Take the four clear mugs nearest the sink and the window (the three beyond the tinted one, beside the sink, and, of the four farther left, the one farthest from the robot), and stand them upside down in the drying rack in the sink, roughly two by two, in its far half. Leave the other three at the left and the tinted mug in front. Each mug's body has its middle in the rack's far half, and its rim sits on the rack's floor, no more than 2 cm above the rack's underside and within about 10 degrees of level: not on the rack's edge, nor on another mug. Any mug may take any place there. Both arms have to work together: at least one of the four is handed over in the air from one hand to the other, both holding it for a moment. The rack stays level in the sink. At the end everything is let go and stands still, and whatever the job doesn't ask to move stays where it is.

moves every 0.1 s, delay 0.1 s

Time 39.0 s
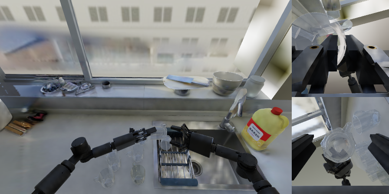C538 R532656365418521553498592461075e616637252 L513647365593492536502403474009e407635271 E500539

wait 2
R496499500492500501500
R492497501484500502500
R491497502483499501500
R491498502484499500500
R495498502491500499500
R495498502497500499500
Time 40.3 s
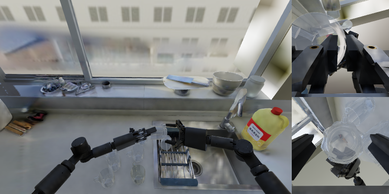C538 R525655366417533545495575434075e619634261 L513647365593492536502403474009e407635271 E500539

R495500500
R496500500
R496499500
R495499500
R496500501
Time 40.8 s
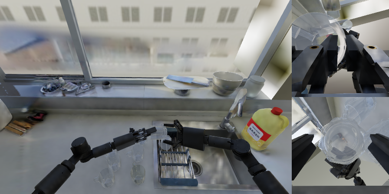C538 R523655366417533545495575434075e618634262 L513647365593492536502403474009e407635271 E500539

R496500501
R496500500
R495500500
R495500500
R496499500
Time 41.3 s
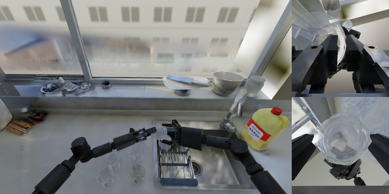C538 R520655366417533545495575434075e616634262 L513647365593492536502403474009e407635271 E500539

R497500500
R498500500500500500460
R498500500500500500460
R499500500500500500460
R500500501500500500460
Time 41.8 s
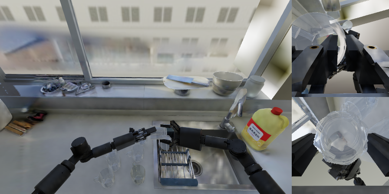C538 R519655366417534545495575434067e616635262 L513647365593492536502404473009e407635271 E500539

R500499501500500500460
R499499500500500500460
hold
L500500500500500500526
L500500500500500500526
L500500500500500500524
L500500500500500500507
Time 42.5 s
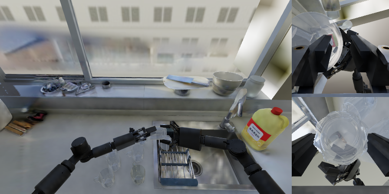C538 R519656366417534545496575434067e616634262 L513647365593492536502404474030e407635271 E500539

R506500500 L494500501e489499503
R512500499 L489500501e484499503
R513501500 L487502502
R513502501 L488503502
R512504503505499494490 L491505503501500504500
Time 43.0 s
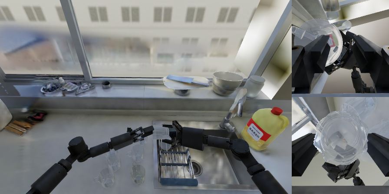C538 R523656367417534545495575434067e617634262 L510647365593491535501403474033e403634272 E500539

R512506505511499488490 L494507504503500508500
R511506507513499486490 L497508503504500509500
R509507507513498486490 L498509503503500509500
R509508507513497487490 L499509504503500509500
R509507507512497487490 L499509504503501509500
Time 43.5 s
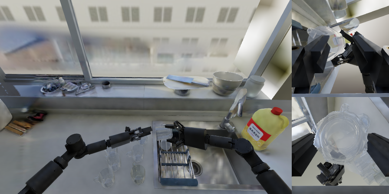C538 R528659369424541550514586450067e621633262 L507651366594502535514406470033e398634274 E500539

R509508507512497486490 L498509504503501509500
R509507507512496486490 L498508504504500508500
R510507507511495487490 L498508504504501508500
R510507507512495487490 L498508503503501509500
R509507508512494487490 L498508504503501509500
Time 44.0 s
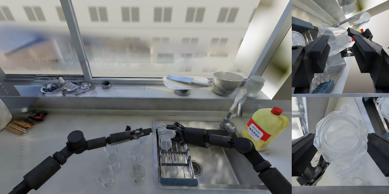C538 R533663373431548554539588472067e624631264 L507655368593515534527411465033e393631278 E500539

R508507507511493487490 L498509504503501509500
R509506507510493487490 L498508504503501509500
R510507507510493486490 L498507504504501509500
R509507507510492486490 L498507504504501508500
R509507507509491487490 L498507504503501508500
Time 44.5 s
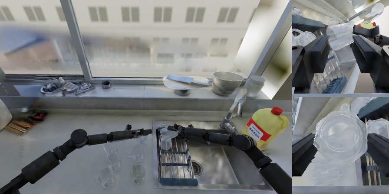C538 R538667376436554555562578496067e627628268 L506659370590528534540418460033e389628283 E500539

R509507508509491487490 L498507503503501509500
R509506508509491487490 L498507503504502509500
R509506507508490487490 L499507504504502509500
R510507507507490487490 L499506504503501509500
R509507507507490487490 L498506503503501509500
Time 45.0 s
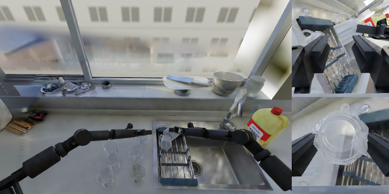C538 R542671380440560553578559520067e629624273 L505663372585540534552427455033e387625287 E500539

R508506507507489487490 L498506503503502508500
R509506507506488487490 L499506503503502508500
R509506507505488487490 L499505503503502509500
R508505507505488488490e495492514 L499505502503502509500
R508506507505488487490e494492514 L499505503502502508500
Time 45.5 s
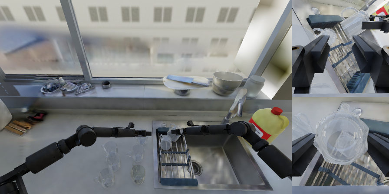C538 R547674383445568548583538541067e630619280 L504666373580550533560437450033e389622291 E500539

R508506506503488487490 L499505502502502508500
R508505507503488487490 L499503502503502509500
R507504507503487488490 L499504502503502509500
R506504506502487488490 L499504503502502509500e513498504
R505505505501487488490 L499503503502502508500e514499503
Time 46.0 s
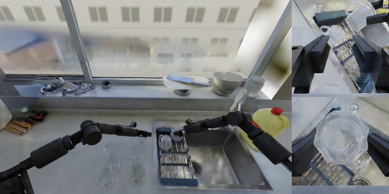C538 R552678386453579539575513564067e626613290 L504669374572562533568450446033e392619295 E500539

R505505504501487487490 L500503502502502508500
R504505504500490490490 L499503502502502509500
R503505503500493494490 L499502502502502508500
R501503502500497497490 L500501501501502505500
R501504501 L500501501501502505500e512501499
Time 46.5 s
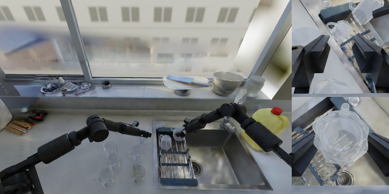C538 R554681388460586532564502577067e621607297 L504670375564570533572462442033e398617298 E500539

R501505501 L499502502502502506500e515501499
R501504501 L500501501501501505500
R500504500 L500502500501501505500
R500505500 L499502501501502506500
R500505501 L500502501501502507500
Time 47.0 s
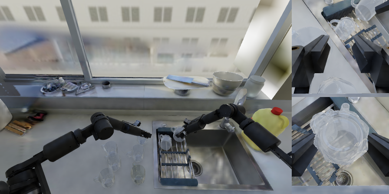C538 R555684388461586532564501577067e620608297 L503672375557576532574471439033e403616299 E500539

R500504500 L500501502501502507500e513496503
R500503500 L500501501501502506500e513498501
R501503500 L500500501501501503500
R501503500 L499501501501501505500
R500503500 L499502501501502507500
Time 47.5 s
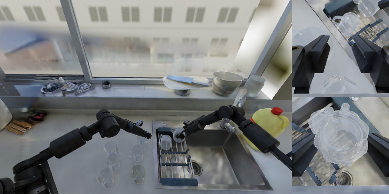C538 R555686388461586532564501577067e620608297 L503673375550581532574479437033e409613301 E500539

R500504500 L500500501501502508500
R500504500 L500501501501502508500
R500503500 L500500501501502505500
R500503500 L500501501501502506500
R501503501 L499502501501503509500e520491502
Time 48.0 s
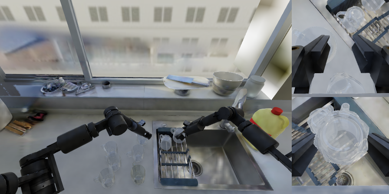C538 R555688388461586532564501577067e619609297 L503674376540586531574489434033e414609304 E500539

R500504500 L500501501501503511500e524489502
R500503500 L501500501501502507500
hold
hold
hold
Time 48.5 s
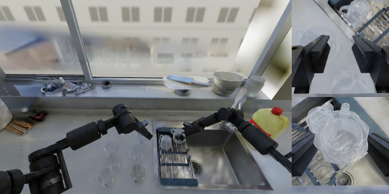C538 R555689388461586532564501577067e619609297 L503674376531590531573499431033e421605305 E500539

hold
R501505500 L499503502
R501511500 L498505503
R501513500 L498506502
R500513500 L499507501
R499513500 L500508501
R499512500 L500508500
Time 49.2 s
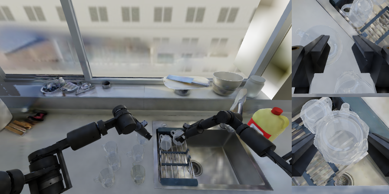C538 R555694388461586532564501577067e617610296 L502677377531590532572499431033e421605305 E500539

R500513500 L500508500
R500513500 L500508500
R499512500 L500508500
R499512500 L500507500e504505495
R500513500 L500507500e504505495
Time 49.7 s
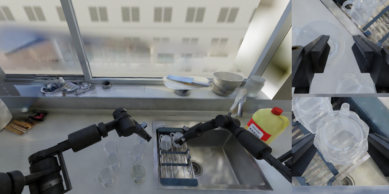C538 R555701388461586532564501577067e614612296 L502681377531590532572500431033e421606304 E500539

R500513500 L501508499
R499509499 L500507500
R499505500 L500506500
R500505500 L500505500501500500466
R500505500 L500505500501500500466
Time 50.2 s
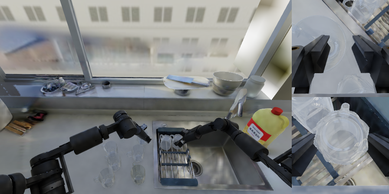C538 R555706388461586532563501577067e611613296 L502685377531590532573500431028e423608302 E500539

R499503500500500500514 L500503499500500500477
R500501500500500500508 L501501499499500500493
R500500500500500500507 L500501499499500500493
L500500500500499500493
R500497500 L500498499
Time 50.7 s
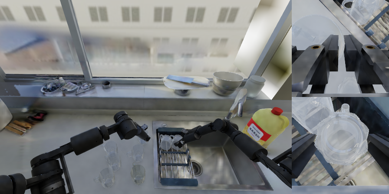C538 R555707388461586532564501577071e611613296 L502685378531589533572500430007e423608302 E500539

R500495500 L500495499
R500474500500500500506 L500484500
R501455499500500500506 L500475500
R495451494500502502505 L500470501
R487456487500505505500 L500470501
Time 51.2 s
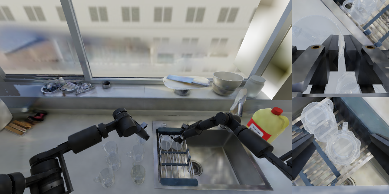C538 R552693388459585533565502576074e616612295 L501679377530590532573500431007e422607303 E500539

R479462480499508509500e517512483 L500471501
R474466475499510512500e514517478 L501471501
R471468473498511513500 L501470501
R472468474497512513500 L501470501
R481478483497512513500 L502478499500498493493
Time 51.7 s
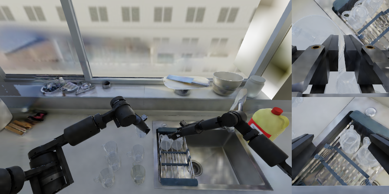C538 R539672377449577539575519563075e624616287 L501664377530590532573500431007e421604306 E500539

R490489491497511513500 L503485497499496487493
R494494493495511514500 L502491494498496485493e472519493
R493493493494511514500 L503492493498496484493e471520491
R494493494494511513500 L503493493498495484493
R494493495494511513500 L503495492498495484493
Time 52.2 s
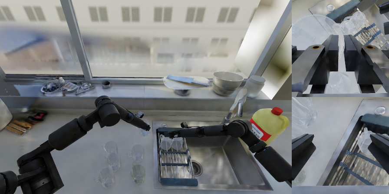C538 R534666372440566545579542544075e627623278 L503656374549581533575480436007e411610303 E500539

R494494494493510514500 L503494493498496484493
R494495494492510514500 L503495493497496485493e481518483
R495495495492510514500 L503495493496496485493e482517483
R495495496492509513500 L503495494497496484493
R495495496491508514500 L502495495497496484493
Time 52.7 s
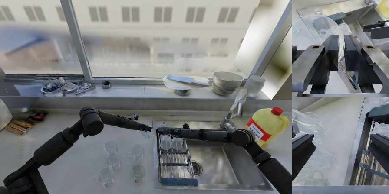C538 R531663370434557549572566522075e626628270 L505653371568566533570456444007e402621294 E500539

R496495496490508514500 L502495495496496484493
R496496496490508514500e490510486 L502496495495496484493
R496496496490507513500e489510487 L502496496496496484493
R496497496489507514500 L502496496496497484493
R497497497489506514500 L502496496495497485493
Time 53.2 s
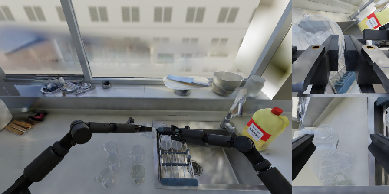C538 R529660368427547550554584499075e622632263 L506651368582546534557433452007e397629282 E500539

R497498497488506514500 L502496497494497485493
R497497498488505514500 L502496497495497484493
R497497497488504514500 L501496497495497484493
R497497498488504514500 L501497497494498484493
R497498498488503513500 L501497498494498484493
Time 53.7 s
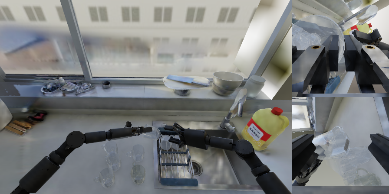C538 R528658367421539548532592478075e619634260 L507649366590527535540417460007e395633275 E500539

R497497498487503514500 L501496499493498483493
R498497498487502514500 L501495498493499483493
R498498497487501514500 L501496498493499484493
R498497498487501514500 L502495498494499484493
R498497498487500513500 L502495498494499483493
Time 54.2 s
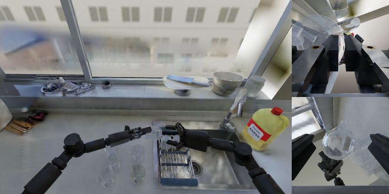C538 R526657366414528543505588453075e615636260 L507648365594502535513405471007e400635270 E500539

R498498499493500508500 L501496499496500490493
L500497500498500497493
L500498501
hold
hold
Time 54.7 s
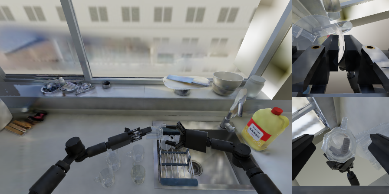C538 R526657366412523541497584445075e613636261 L507647365593493536502403475007e405635269 E500539

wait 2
R496499500
R492497499
R492497499
R492498500
R492499500
R492499500499500499500
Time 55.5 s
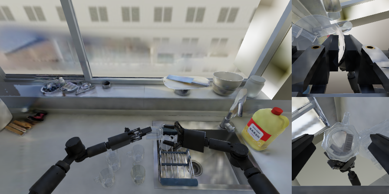C538 R522655365412523541496584445075e612636261 L507647365593493536502403475007e405635269 E500539

R494499500
R495500500
R495500500
R495500500
R495500500
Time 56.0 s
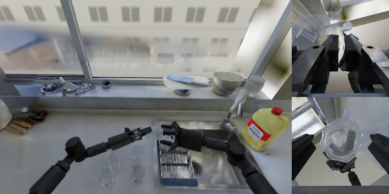C538 R519655365412524541497583445075e611636261 L507647365593493536502403475007e405635269 E500539

R495500500
R496500501
R496500501
R496500500
R496500500
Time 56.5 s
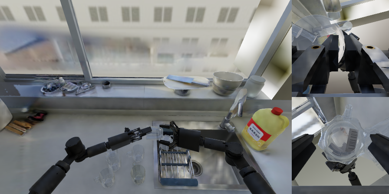C538 R517655365412524541497583445075e609636262 L507647365593493536502403475007e405635269 E500539

R496500500
R495500500
R496500500
R496499500
R498500501500500500460
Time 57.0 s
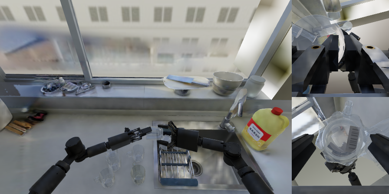C538 R515655365412524541497583445075e608636262 L507647365593493536502403475007e405635269 E500539

R499500501500500500460
R499500500500500500460
R499500500500500500460
R500500500500500500460
R500500500500500500460
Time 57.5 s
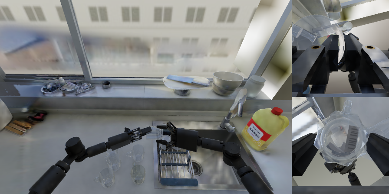C538 R514655366412524541497583445066e608636262 L507647365593493536502403475007e405635269 E500539

L500500500500500500528
L500500500500500500528
L500500500500500500525
L500500500500500500508
R506499500 L494500500
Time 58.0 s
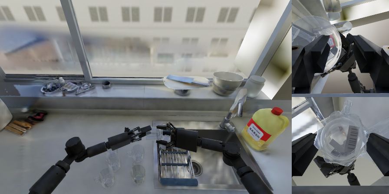C538 R514656365412525541498583445066e608636262 L507647365593493536502403476033e405635269 E500539

R511499499 L489500501e486499502
R513501499 L488502500e484499502
R513503500 L488504499500500501500
R511505500506500494490 L491506498501500505500
R508506501511499487490 L495507497501500509500
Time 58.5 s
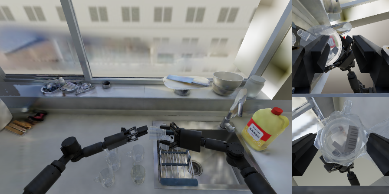C538 R519656365412525541499584446066e610636261 L502647365593494536503403475033e399635270 E500539

R506507501512498485490 L498510496501500510500
R506508501512498486490 L499510495502500509500
R506508501512498486490 L499510495501500509500
R505508501512497486490 L498510496501500510500
R505508501512496485490 L498510496502500510500
